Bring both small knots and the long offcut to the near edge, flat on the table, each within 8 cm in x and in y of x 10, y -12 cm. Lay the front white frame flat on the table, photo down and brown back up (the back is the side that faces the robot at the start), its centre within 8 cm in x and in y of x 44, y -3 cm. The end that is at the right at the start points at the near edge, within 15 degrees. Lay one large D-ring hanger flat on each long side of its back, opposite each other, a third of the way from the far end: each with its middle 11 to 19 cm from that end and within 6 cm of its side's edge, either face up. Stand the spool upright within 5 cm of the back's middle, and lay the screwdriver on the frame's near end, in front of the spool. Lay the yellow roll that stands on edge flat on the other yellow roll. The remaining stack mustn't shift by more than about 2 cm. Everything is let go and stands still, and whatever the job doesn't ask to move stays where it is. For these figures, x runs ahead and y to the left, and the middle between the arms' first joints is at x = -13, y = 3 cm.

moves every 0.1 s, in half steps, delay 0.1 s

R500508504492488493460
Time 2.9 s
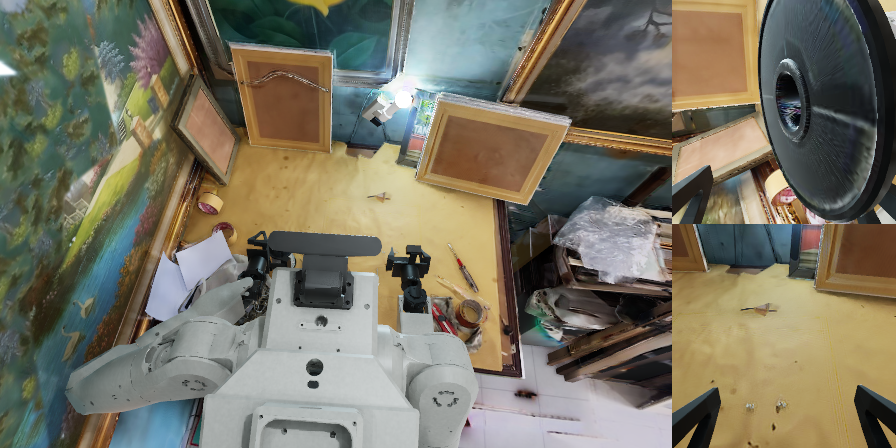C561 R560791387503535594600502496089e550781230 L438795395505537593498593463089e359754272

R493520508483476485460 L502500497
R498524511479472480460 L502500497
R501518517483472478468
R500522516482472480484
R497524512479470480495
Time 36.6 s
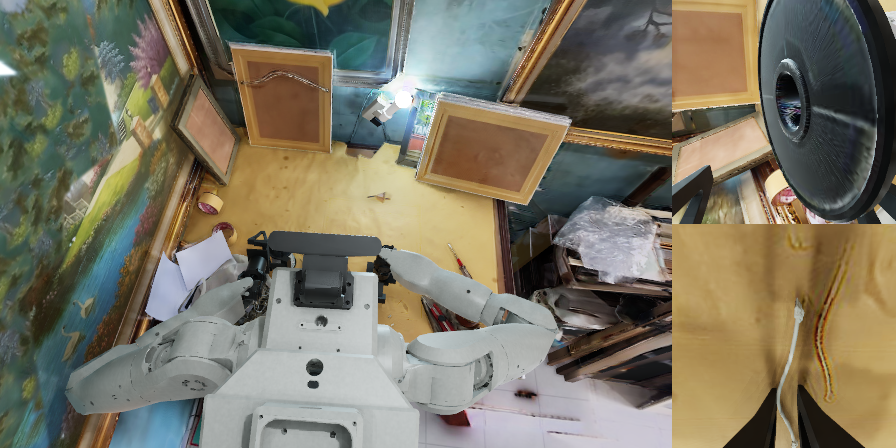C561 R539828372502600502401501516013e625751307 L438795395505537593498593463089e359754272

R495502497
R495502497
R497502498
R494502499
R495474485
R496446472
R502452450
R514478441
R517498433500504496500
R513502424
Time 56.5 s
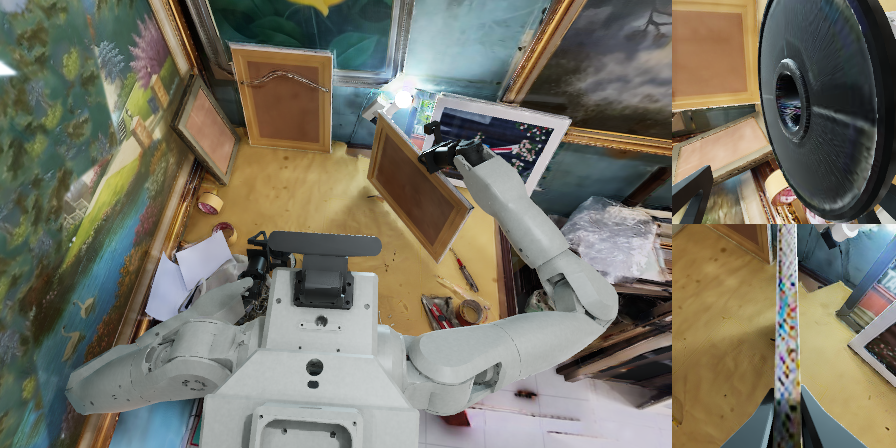C561 R565737439461574555586507551015e640715318 L438795395505537593498593463089e359754272

R385458485505536510490e475502550
R382454490507536511490e469504556
R384452491509536512490e465502563
R383450488510534515490e461500565
R390454490510530515490e459500564
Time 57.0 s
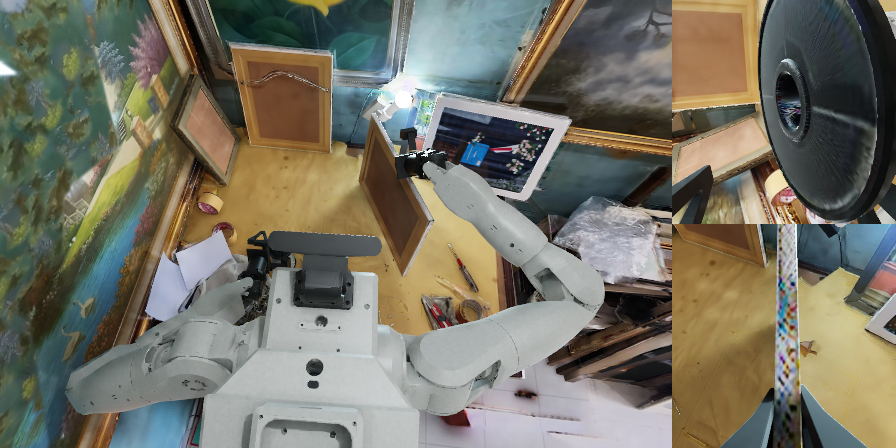C561 R545739433477575561597510524015e635716327 L438795395505537593498593463089e359754272

R402454492511524513490
R418458497513524513490
R430458500514528511490
R434456500514534511490e484294577
R422458498515540514490e460262593
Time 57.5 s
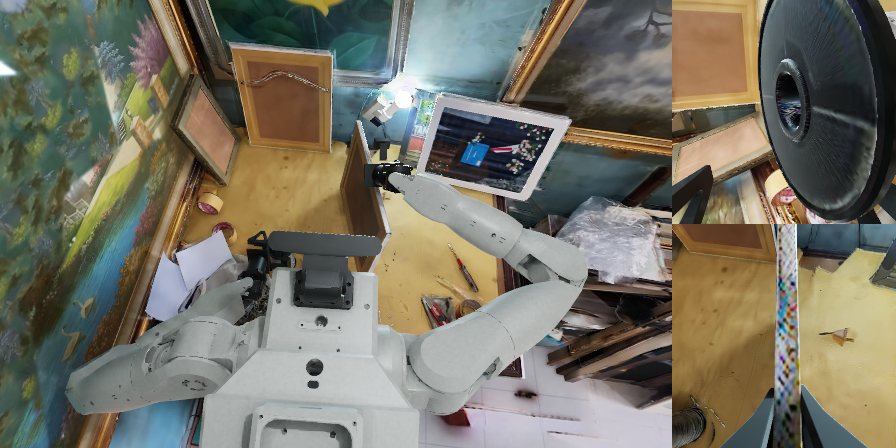C561 R528741428479576562598516512015e628711338 L438795395505537593498593463089e359754272

R406470490515542514490e440260604
R388480481514544515490e417262616
R399496481514542520490e426314600
R416510485514538523490e438366580
R461518491515534525490e475418538
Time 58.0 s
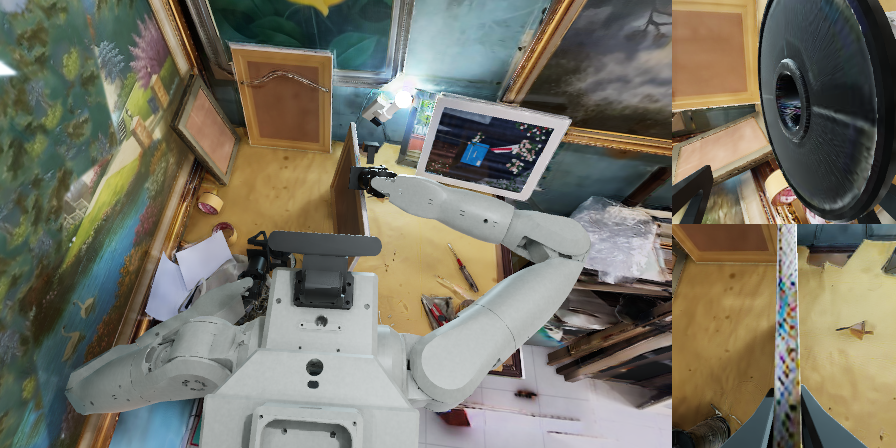C561 R516743425481574564597523502015e626699345 L438795395505537593498593463089e359754272

R501522494514526527490e509470493
R537518501511512528490
R500500500500500500490
R500500500500500500490
R485484502503496495490
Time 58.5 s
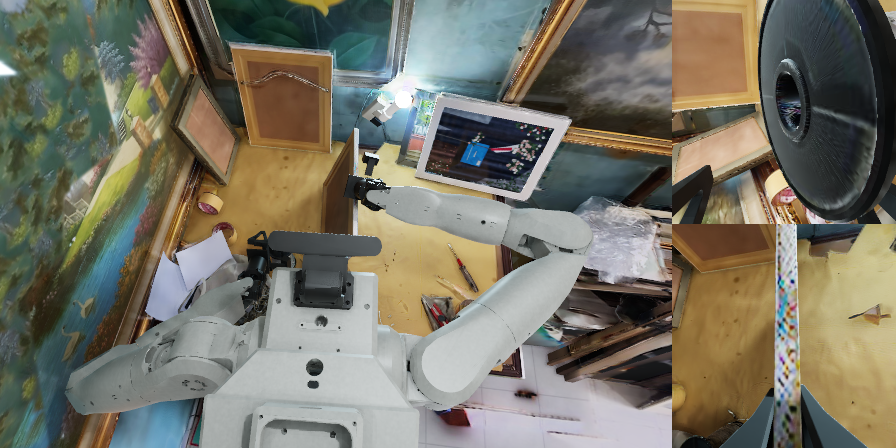C561 R514747422480574564596529497015e625695346 L438795395505537593498593463089e359754272

R493490503
R503492507
R502494504e502510497
R525498506504504509490
R545498511508504519490e544538442
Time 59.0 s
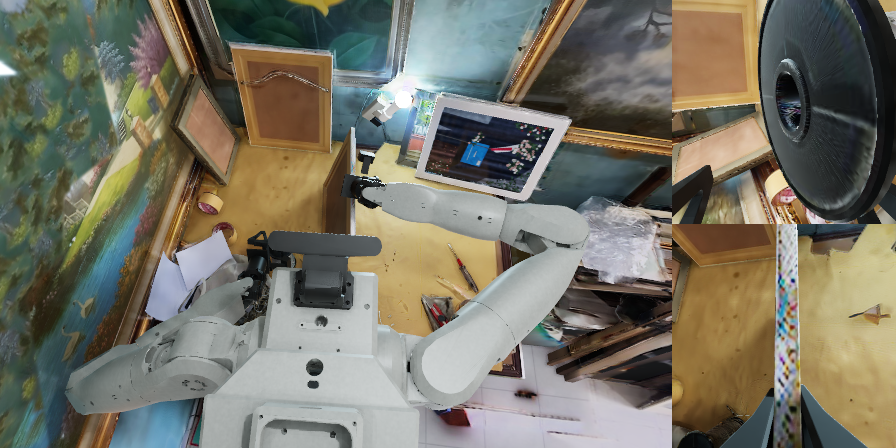C561 R514747421479574564596529498015e626696345 L438795395505537593498593463089e359754272

R565510509506506525490
R572508513508508526490
R571520510505508526490e550548413
R568522511505506526490e543554414
R569532509505506531490e540550410
